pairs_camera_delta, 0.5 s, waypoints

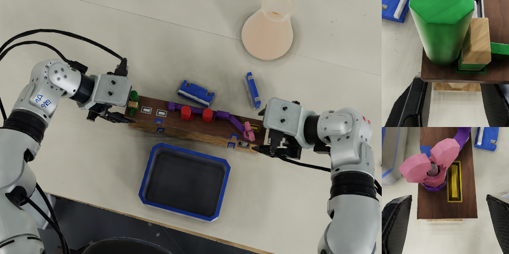R 125 7 868, -70 2 72, 22 -94 24, 60. L -110 -32 918, 69 34 64, -22 94 -26, 36. Camera 918, 0 -25 -97

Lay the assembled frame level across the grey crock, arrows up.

R: position x=-1 y=+3 z=+5 rotation rx=-0.4 ry=+0.6 rz=-0.2 grip=-60 | L: position x=+3 y=+4 z=+5 rotation rx=-0.6 ry=-0.4 rz=+0.3 grip=-36
